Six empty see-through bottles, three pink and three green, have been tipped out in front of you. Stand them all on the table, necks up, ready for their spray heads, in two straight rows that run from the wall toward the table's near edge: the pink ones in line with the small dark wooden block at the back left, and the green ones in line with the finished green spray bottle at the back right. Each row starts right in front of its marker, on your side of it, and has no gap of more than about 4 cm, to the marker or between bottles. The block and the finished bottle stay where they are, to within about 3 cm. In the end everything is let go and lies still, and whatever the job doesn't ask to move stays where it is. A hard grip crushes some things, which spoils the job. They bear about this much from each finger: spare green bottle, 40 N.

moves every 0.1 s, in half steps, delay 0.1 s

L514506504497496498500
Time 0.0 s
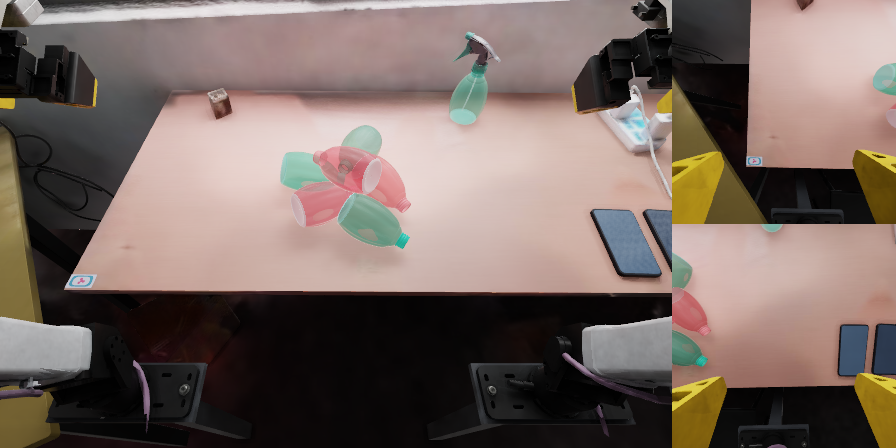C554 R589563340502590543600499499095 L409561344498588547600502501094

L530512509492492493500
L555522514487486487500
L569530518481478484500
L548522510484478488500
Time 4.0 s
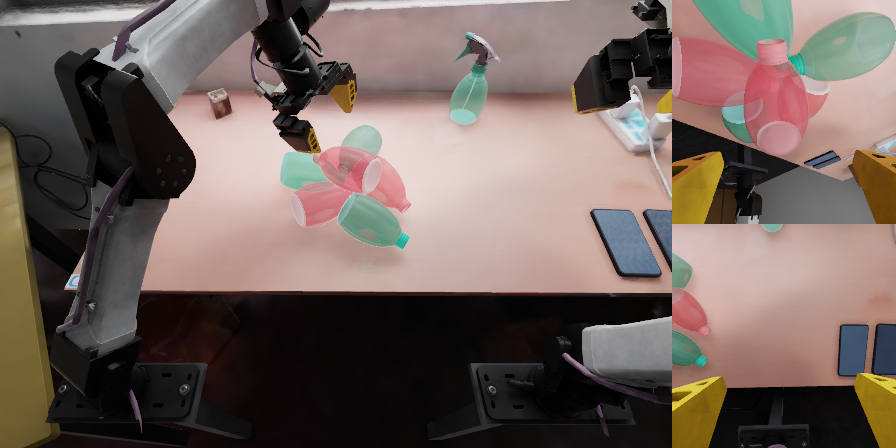C554 R589563340502590543600499499095 L499592368543590495555479581094

L503518488489500503500
L501512487492500502500
L501510487492500502500
L501510487491500504500
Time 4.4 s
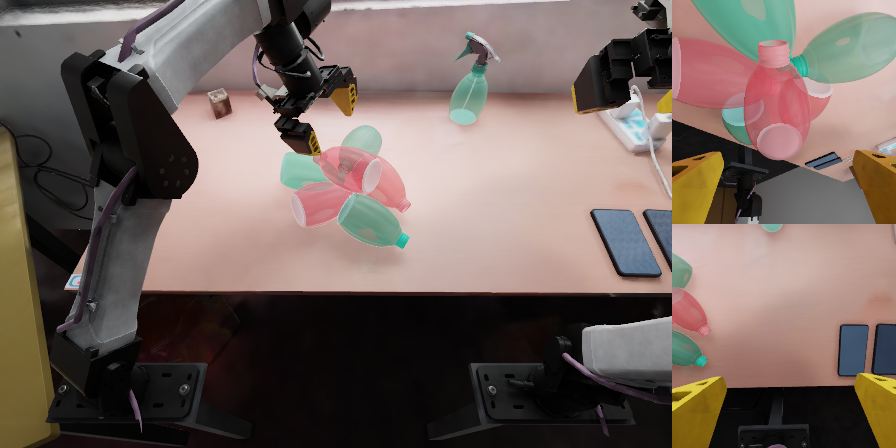C554 R589563340502590543600499499095 L499594368542590493555480581094

L499508486491500504500
L501508487492500502500
L499510486491500504500
L499512486491500504500
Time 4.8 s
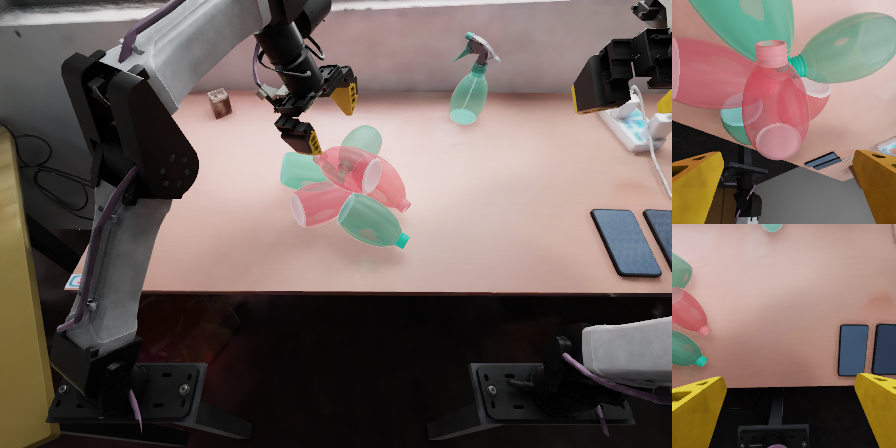C554 R589563340502590543600499499095 L499594368543590494555480581094

L500512484489500503500
L500512484489500503500
L499512486491500504500
L499512486491500504500
L499512486491500504500
L499512486491500504500
L499512486491500504500
L499512486491500504500
L500510488492500502500
L501506491495500501500
L500500496
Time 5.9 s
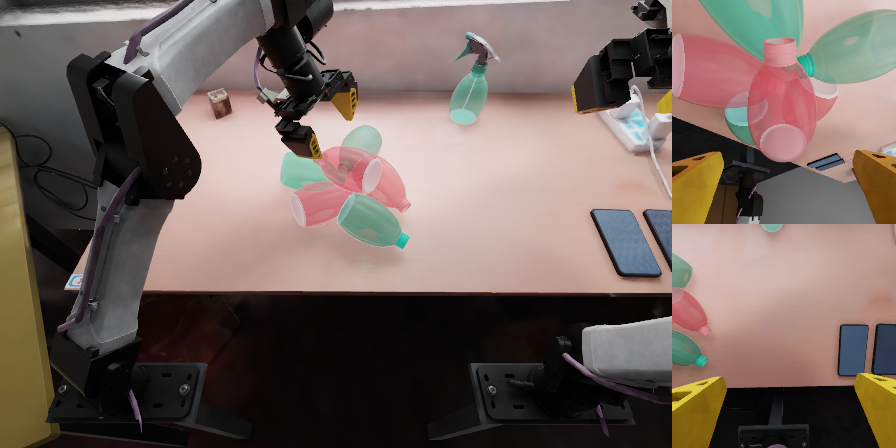C554 R589563340502590543600499499095 L499595367541591491555483582094

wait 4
L516518493499502502500
L531540488
L538560488498504503500
L533562492
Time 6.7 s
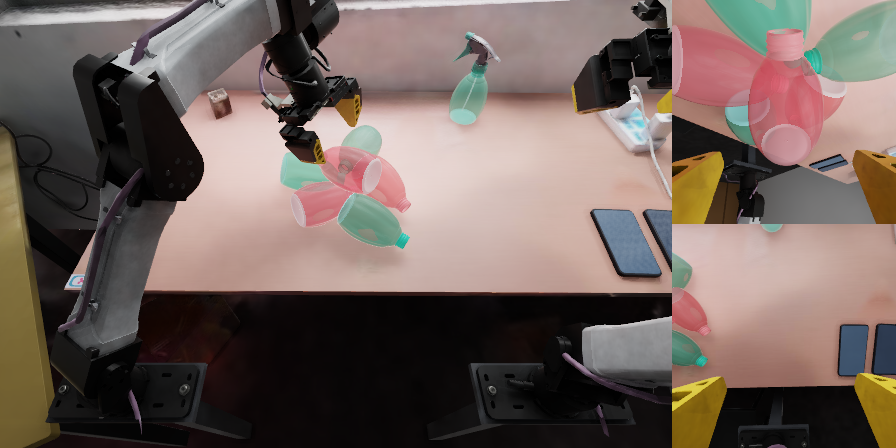C554 R589563340502590543600499499095 L501599364540591487557487581094

L527542505505500499500
L516528512507498500500
L512522512508498498500
L509518512508498498500
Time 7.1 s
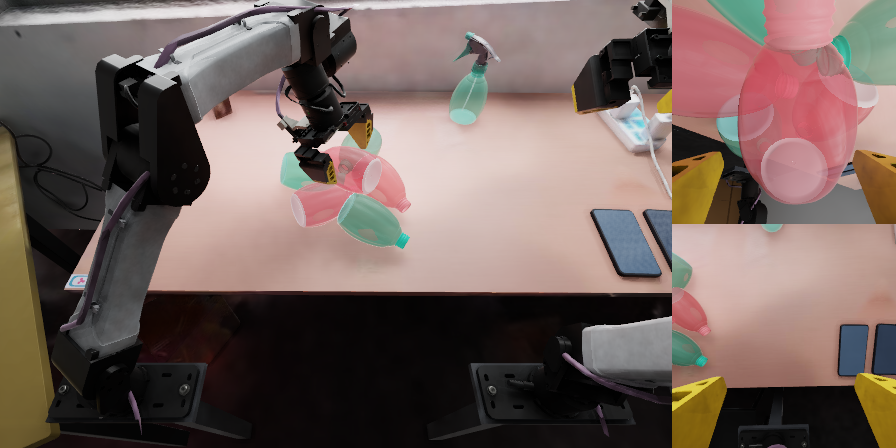C554 R589563340502590543600499499095 L506607362539591485558489581094

L506522506
L509512505507498500500
L509508505507498500500
L506504506507498500500
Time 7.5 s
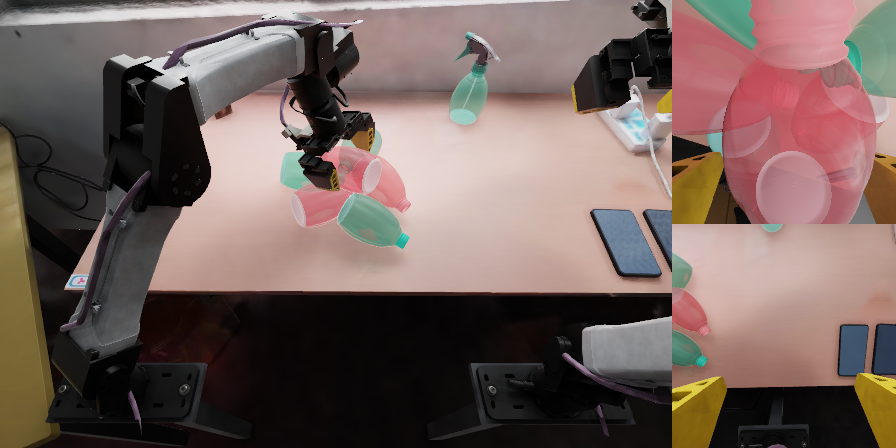C554 R589563340502590543600499499095 L507611362538591485558489581094

L504506505507498500500
L501508505507498500500
L500502504507500500500
L500492507507500500500
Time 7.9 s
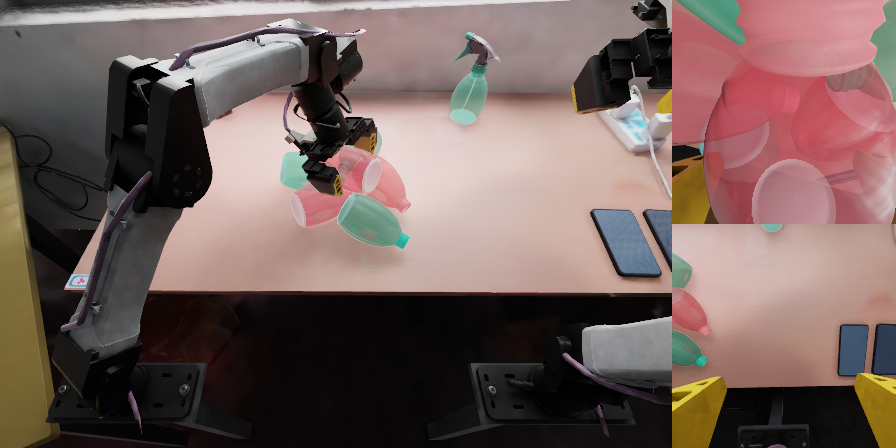C554 R589563340502590543600499499095 L508614362538591485557490581094

L499486509508500498500
L498486508507500500500
L498486508507500500500
L498486508507500500500
L498486508507500500500
L498486508507500500500
L498486508507500500500
L499486506507500500500
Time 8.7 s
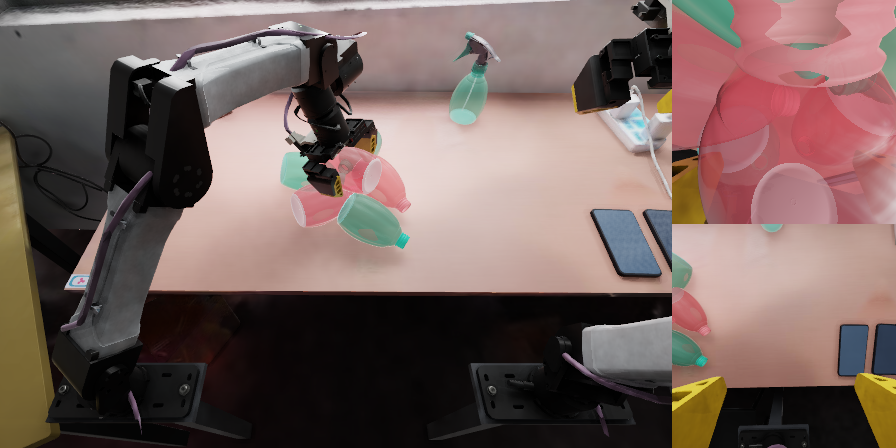C554 R589563340502590543600499499095 L508615362538591485557489581094

L499486506505500499500
L501486503
L501486503
L501486503
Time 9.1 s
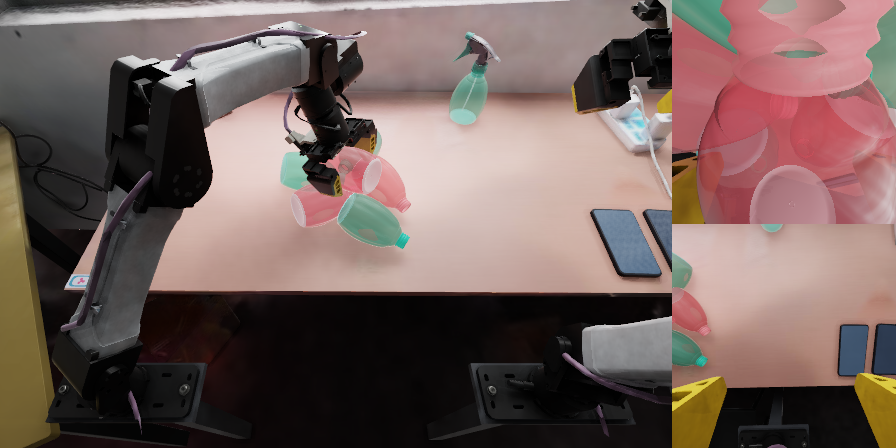C554 R589563340502590543600499499095 L508615362538592486557489581094

L501486503
L501486503
L501486503
L502486501
L502486501
L501486503
L501486503
L502486501
L502486501
L502486501
L501486503
R500500500500500500495 L502486501504500498495
R500500500500500500495 L502486501504500498495
R500500500500500500491 L502486501504500498491
R500500500500500500491 L500486500504500498491
R500500500500500500491 L500488500501500498491
